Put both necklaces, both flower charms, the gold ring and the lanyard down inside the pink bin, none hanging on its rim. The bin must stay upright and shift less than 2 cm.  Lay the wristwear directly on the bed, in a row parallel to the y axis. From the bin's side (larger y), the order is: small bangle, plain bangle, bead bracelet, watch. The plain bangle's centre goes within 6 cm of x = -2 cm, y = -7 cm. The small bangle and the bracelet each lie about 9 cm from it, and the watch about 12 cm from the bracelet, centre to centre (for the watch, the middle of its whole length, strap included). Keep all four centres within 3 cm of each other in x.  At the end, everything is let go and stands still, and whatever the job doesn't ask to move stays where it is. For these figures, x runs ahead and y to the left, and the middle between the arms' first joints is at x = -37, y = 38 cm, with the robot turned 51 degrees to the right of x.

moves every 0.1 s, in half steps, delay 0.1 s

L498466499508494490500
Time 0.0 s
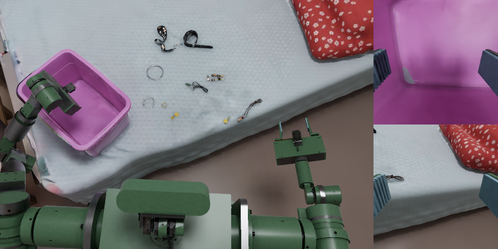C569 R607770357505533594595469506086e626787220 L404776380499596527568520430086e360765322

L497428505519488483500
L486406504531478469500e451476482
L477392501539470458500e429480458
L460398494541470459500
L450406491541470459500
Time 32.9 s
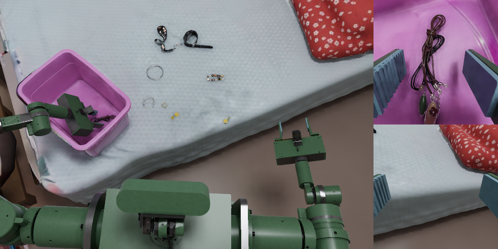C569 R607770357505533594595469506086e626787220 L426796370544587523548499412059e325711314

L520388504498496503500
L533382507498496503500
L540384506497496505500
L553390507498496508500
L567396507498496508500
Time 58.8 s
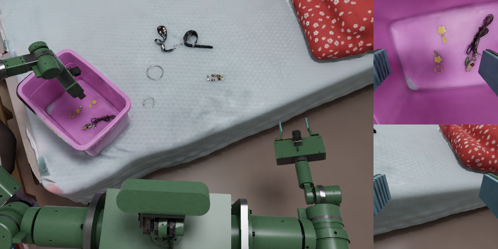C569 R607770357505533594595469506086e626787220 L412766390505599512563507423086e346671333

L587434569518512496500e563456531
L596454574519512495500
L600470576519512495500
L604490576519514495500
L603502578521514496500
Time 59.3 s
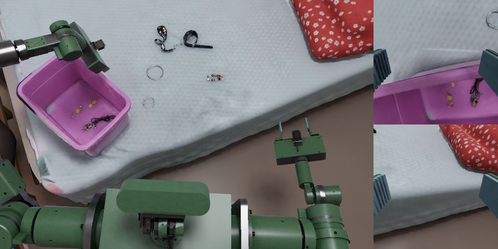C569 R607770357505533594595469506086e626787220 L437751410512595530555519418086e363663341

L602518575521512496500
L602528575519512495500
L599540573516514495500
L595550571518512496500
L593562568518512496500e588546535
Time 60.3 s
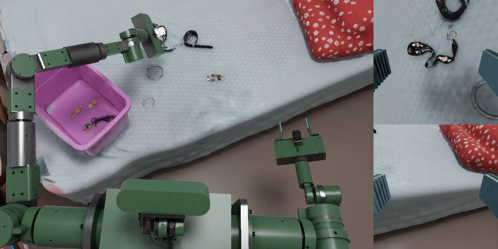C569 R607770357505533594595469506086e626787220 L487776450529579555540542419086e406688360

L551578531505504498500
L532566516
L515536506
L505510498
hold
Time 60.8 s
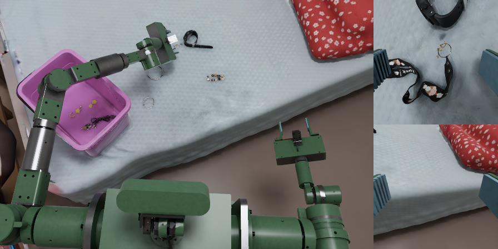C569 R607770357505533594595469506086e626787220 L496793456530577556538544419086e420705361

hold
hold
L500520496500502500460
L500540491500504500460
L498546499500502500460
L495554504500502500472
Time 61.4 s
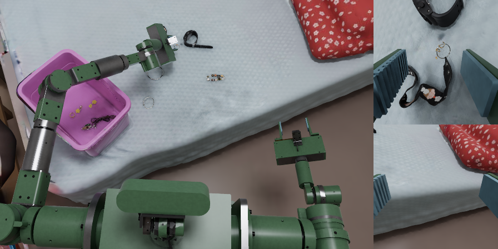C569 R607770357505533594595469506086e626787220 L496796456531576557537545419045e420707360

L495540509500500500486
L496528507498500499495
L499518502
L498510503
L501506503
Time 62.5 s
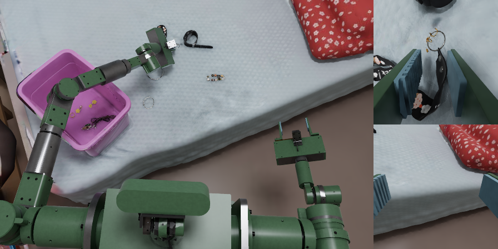C569 R607770357505533594595469506086e626787220 L495805459532576556537545419016e422716359

L499502502499500502493
hold
hold
hold
hold
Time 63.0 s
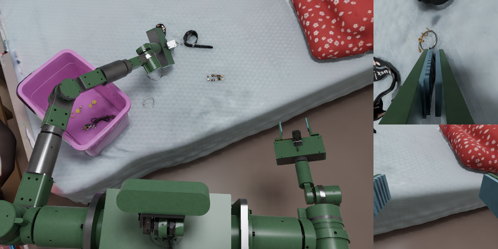C569 R607770357505533594595469506086e626787220 L495805459531577556536545418004e423715359

L496472495
L493440492
L481408485
L471384477499498502498
L461378471499496502498
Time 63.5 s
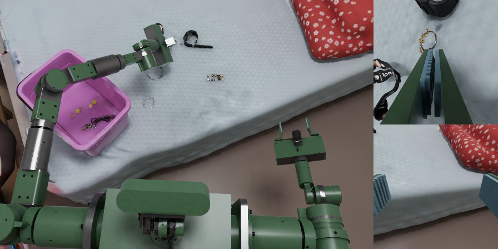C569 R607770357505533594595469506086e626787220 L493793454531578555537543418003e415703361

L456380464497498501499
L449386456496498503499
L442394452496496503499
L435404443496496503499
L429412435496494503499e426410461
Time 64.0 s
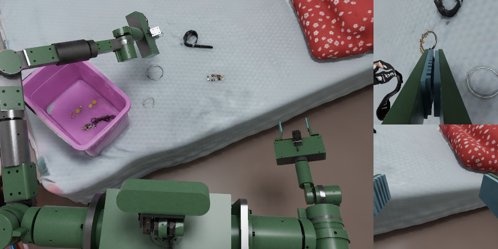C569 R607770357505533594595469506086e626787220 L479764442527581552539541417002e396676357

L424426428496494503499e422418454
L420434426496496503499
L414450420494496503499
L411462416494494503499
L410474415496494503499
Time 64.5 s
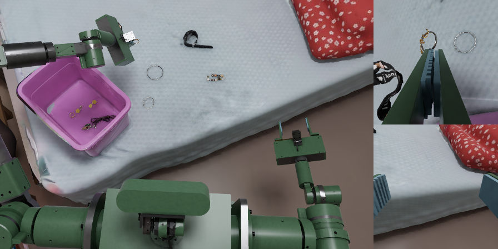C569 R607770357505533594595469506086e626787220 L458747420523584549542537417002e374659345

L409484413495494502499
L411496414495494502499
L411504414496494503499
L410520415495494502499
L413534417495496502499
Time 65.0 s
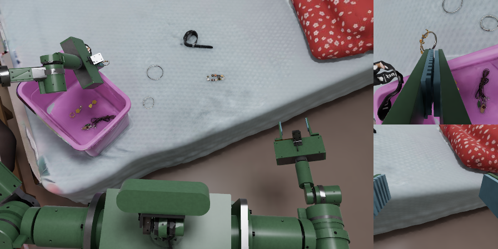C569 R607770357505533594595469506086e626787220 L434746396518587546546534418002e350658329

L423558425495496502499e428544453
L434576434495494502499e438558463
L453600453496496503499
L469618469496496503499
L485624482495498502499
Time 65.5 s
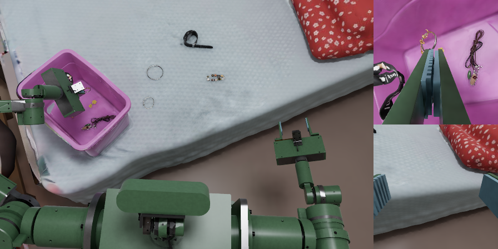C569 R607770357505533594595469506086e626787220 L417766380514589543549532419002e334672321

L497622494495498502499
L503604499
L506590501
L504568500
L503552499
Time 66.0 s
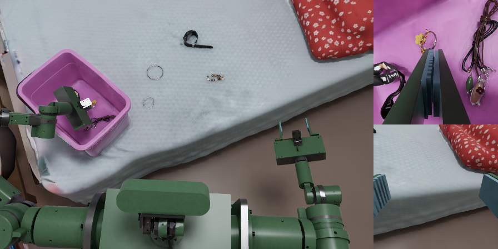C569 R607770357505533594595469506086e626787220 L416794379512590541550530419002e335689328

L501526498
L499508497
hold
hold
L500500500497500501540
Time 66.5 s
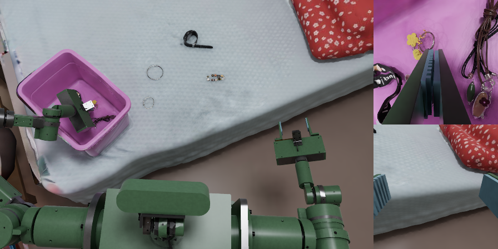C569 R607770357505533594595469506086e626787220 L417798379513590542549531418002e336693330

L500498500499500502540
L505468503500500500540
L511442504500500500538
L526410510497496501521
L539390512494494499500
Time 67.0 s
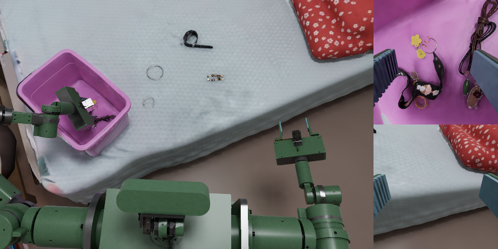C569 R607770357505533594595469506086e626787220 L418791379512591539552528419073e338686330

L549384518492492498500
L557388518489490499500
L566392521488490500500
L574398523489490499500
L592420524488488498500
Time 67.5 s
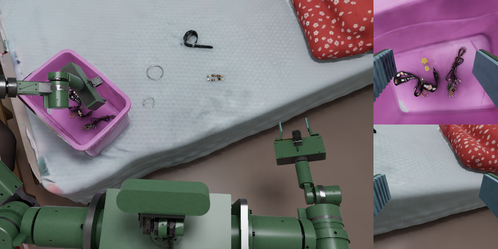C569 R607770357505533594595469506086e626787220 L433762383511595530559519421075e355660335

L604442528487488499500
L607488525487488499500
L605530522485488498500
L584572517485490498500
L568600513487490499500
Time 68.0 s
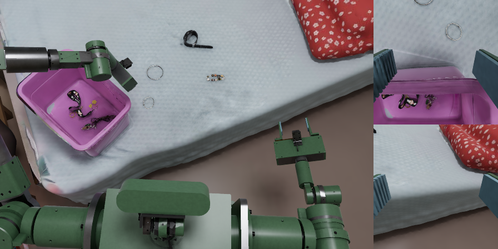C569 R607770357505533594595469506086e626787220 L460756391510597521568508427075e382654345

L551612508487490499500
L539620504487490499500
L529616502491492500500
L522610501494494499500
L514586499
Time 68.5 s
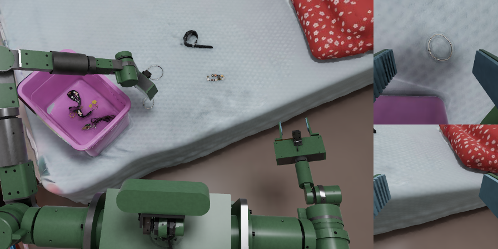C569 R607770357505533594595469506086e626787220 L471786394509599511575500434075e398671356

L508564498
L504532497
L502508497e512496500
Le510492499
hold
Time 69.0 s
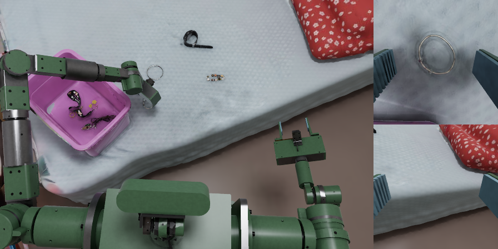C569 R607770357505533594595469506086e626787220 L472799393509599510576499435075e403679359

hold
hold
L502520497
L501542494
L499538497
L500536496
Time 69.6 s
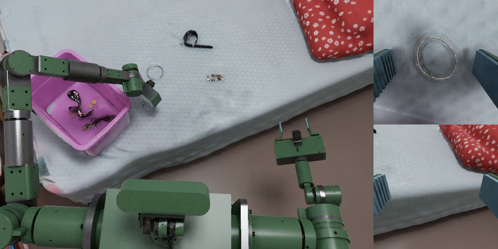C569 R607770357505533594595469506086e626787220 L473803393509599511576500435075e404681359

L501522498
L501510498
L500504500
hold
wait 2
L500500500499502502460
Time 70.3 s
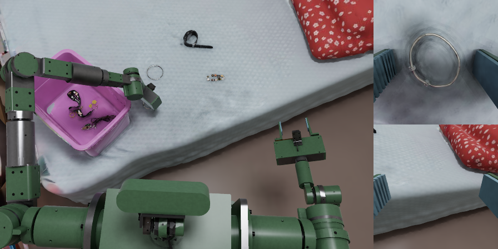C569 R607770357505533594595469506086e626787220 L473807393509599510576500435075e405684360

L500500500499502502460
L501500498500500500460
L500500500500500500460
L499500502500500500460
L500500500500500500460
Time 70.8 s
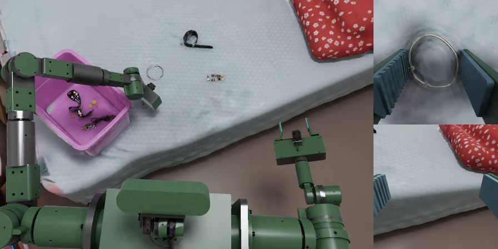C569 R607770357505533594595469506086e626787220 L473807393509599510576500434047e406683360

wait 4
L505476498
L509452496
L537462491
L562482487
L566504484
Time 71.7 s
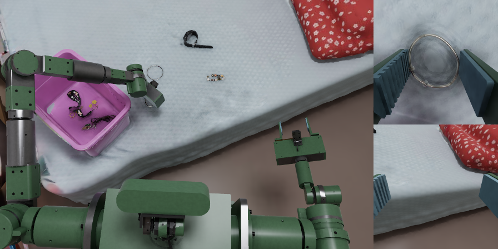C569 R607770357505533594595469506086e626787220 L478800392509599511575500434047e408680359

L562518484
L536528488
L512536495
L503526499
L501512498
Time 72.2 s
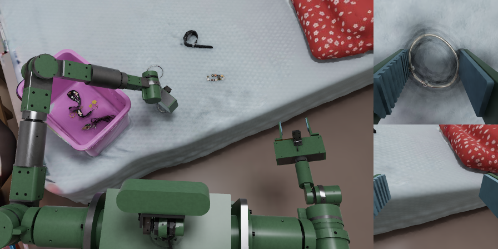C569 R607770357505533594595469506086e626787220 L488806389509599510575500434047e418684359

L501504498
hold
hold
hold
L500500500500500500540
L500498500500500500540
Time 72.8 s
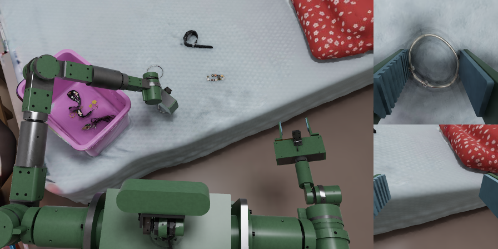C569 R607770357505533594595469506086e626787220 L488807388509599510575500434051e418685360

L499474511500500500531
L496452520500500500511
L486452558504488497500
L479456596507476495500
L473464613510470494500
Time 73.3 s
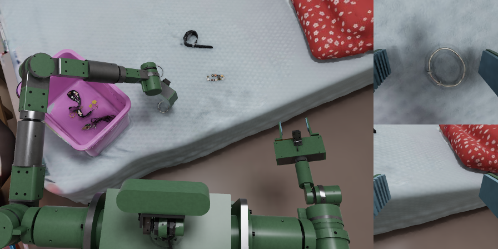C569 R607770357505533594595469506086e626787220 L487800397510599512579499439086e416683359

L472472617511466492500
L473484611508470493500
L475492607507476495500
L482516570504488497500
L491536536
